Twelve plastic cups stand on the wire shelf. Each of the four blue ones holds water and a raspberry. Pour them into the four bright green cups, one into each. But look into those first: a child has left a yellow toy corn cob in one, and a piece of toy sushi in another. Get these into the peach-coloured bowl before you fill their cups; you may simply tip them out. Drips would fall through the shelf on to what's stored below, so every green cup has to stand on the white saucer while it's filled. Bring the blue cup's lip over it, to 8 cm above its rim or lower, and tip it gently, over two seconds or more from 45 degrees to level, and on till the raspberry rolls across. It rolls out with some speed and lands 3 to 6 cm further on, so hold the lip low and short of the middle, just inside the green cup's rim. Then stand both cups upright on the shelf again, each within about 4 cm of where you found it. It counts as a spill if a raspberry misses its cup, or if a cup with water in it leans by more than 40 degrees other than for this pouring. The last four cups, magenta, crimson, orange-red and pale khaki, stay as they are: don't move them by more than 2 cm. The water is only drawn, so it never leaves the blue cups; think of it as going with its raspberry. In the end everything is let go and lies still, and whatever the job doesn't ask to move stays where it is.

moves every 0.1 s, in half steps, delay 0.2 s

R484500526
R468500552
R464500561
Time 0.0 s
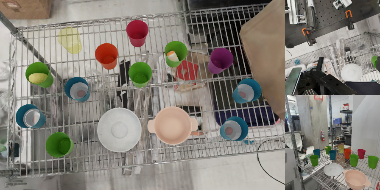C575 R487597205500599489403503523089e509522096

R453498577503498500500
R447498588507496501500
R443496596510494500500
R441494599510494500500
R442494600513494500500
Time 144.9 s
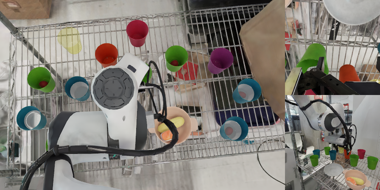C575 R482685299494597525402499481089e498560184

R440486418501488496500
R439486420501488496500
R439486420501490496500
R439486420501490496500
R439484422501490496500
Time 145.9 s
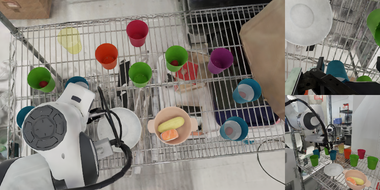C575 R452685275492598518407499463089e488552175

R473486450503494497500
R475486451503494497500
R483488461
R485488462
R489488466503498497500
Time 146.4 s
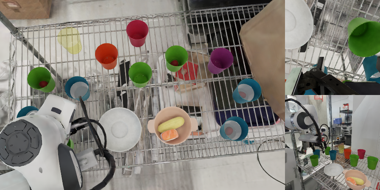C575 R445684269491598517409499458089e485550173

R491488467
R492488468
R495488468
R495488468503500497500
R495488468
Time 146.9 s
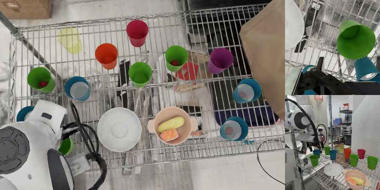C575 R440685266491598516410499457089e484549172

R496486471503498497500
R500486474e510480485
R506486477
R511488480
R515488481
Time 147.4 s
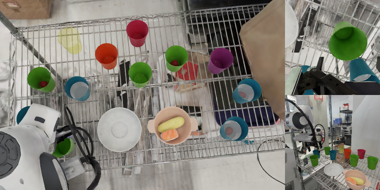C575 R437684263491598516411499455089e483549171

R517488483
R515488484
R513490484
R507492488
R502496494
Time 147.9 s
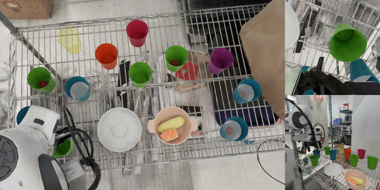C575 R439684262492598516411500455089e484548170

hold
hold
R499504504
R498504506
R499504504
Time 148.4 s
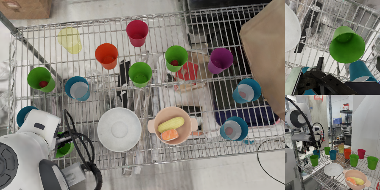C575 R439683261492598517410500455089e485546169

R499504504
R499504504
R499504504
R499504504
R499504504
R497528503
R496554505
R496576505
R496588505
R495572509
R494550513
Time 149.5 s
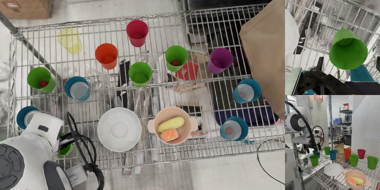C575 R440689260492598517410500455089e484549171

R493524515
R493508515
R494498513
R496496512
R497498507
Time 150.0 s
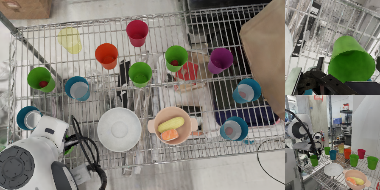C575 R439697260492598517410500455089e482554175

R498498506
R499500504500500500460
R499502504500500500460
R500502503500500500460
R500502500500500500460
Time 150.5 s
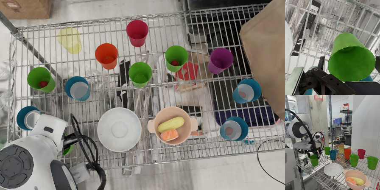C575 R439696261492598517410500455075e482554175

R501504498498500499460
R501504498498500499460
hold
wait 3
R503482500498502499490
R504460498500504500490
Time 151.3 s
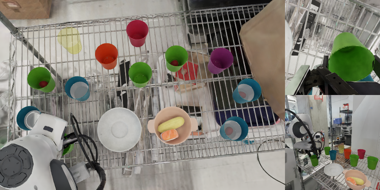C575 R439696261492598517410500455074e482554175

R522438505500508500490
R541416507500512500490
R565414512500516500490
R581420511499516502490
R592438507499516502490
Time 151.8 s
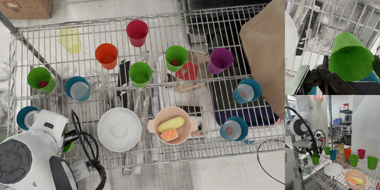C575 R441692264493598517409501458074e483552174

R594454502499516502490
R594468499499516502490
R591474499497514503490
R588476499499514504490
R587476501499514504490
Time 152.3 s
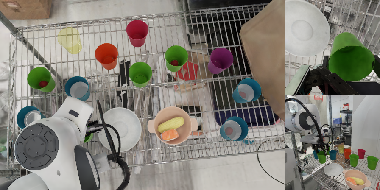C575 R459685270496598518405502469074e490548173

R562476494500508503490
R555476493500506503490
R548478492500506503490
R546478494500506503490
R538478492
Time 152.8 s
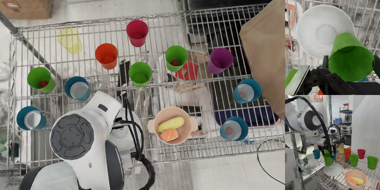C575 R472686273497598518403502477074e494548175

R533482491
R526484490499502504490
R523488490
R522490489
R520492491500500503490
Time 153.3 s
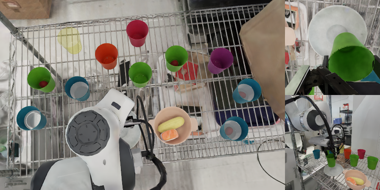C575 R478686275498598518402502481074e496548175

R518494491
R518494491502502504490
R516494493
R511492493
R506490492
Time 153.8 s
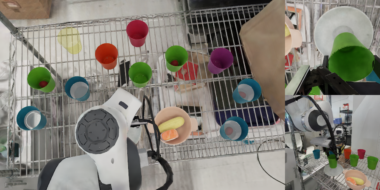C575 R481686275498598518402501483074e497548176

R501490493
R501490493
R501490493
R501488493
R501488493
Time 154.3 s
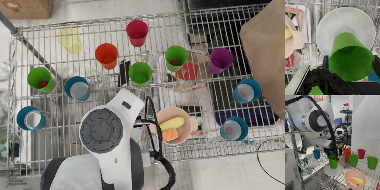C575 R482687275498598518401501483074e498548176

R501488493
R499488494
R501490496
R500494497
hold
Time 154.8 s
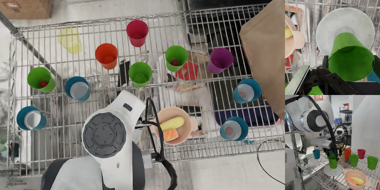C575 R483685274497598519402500482074e498547175

hold
R499504502
R497504503
R497504503
R497504503
R497504503
R497504503
R499504504
R500504503
R500504503
R499528504
R498554509
R498562509
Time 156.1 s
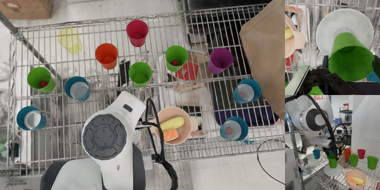C575 R483685274496598519402500482074e498548175

R497560513
R497542516
R497524516
R497508516
R497506513
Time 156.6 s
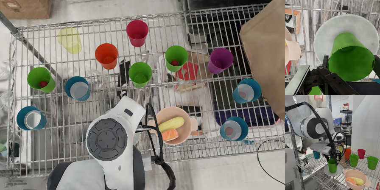C575 R483694273497598518402500482074e497552178

R498506512
R498506512
R498506509500500503515
R498506506499500502515
R500506503499498502515
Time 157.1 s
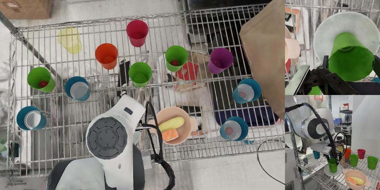C575 R482694274496598519402500483074e497552179

R500504500500498500508
hold
R498494499
R500492500
R500492500
